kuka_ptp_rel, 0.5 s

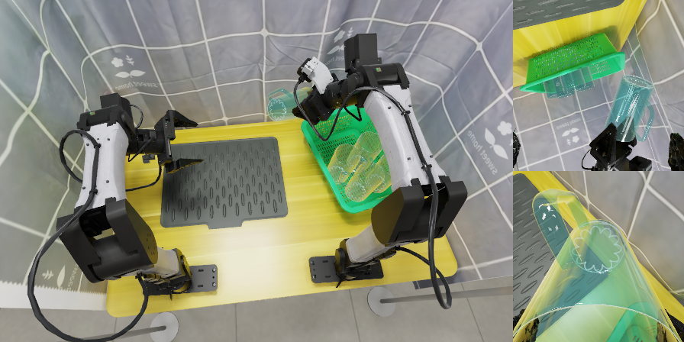R joints 2 91 93 -60 -29 -40, 381 -130 279, 45 51 -74, 77 -64 3, 74. L joints 14 87 76 -72 59 -76, 300 156 247, 25 -82 -52, 94 9 32, 94. Camera -93 28 839, 45 -3 -89, -7 -100 0

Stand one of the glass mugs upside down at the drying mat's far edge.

R: PTP_REL {A1 9.93, A2 -0.49, A3 -10.88, A4 6.35, A5 -15.73, A6 -0.70}
R: GRIP(59.6)
L: PTP_REL {A1 -0.05, A2 -0.12, A3 0.10, A4 0.04, A5 -0.07, A6 0.32}
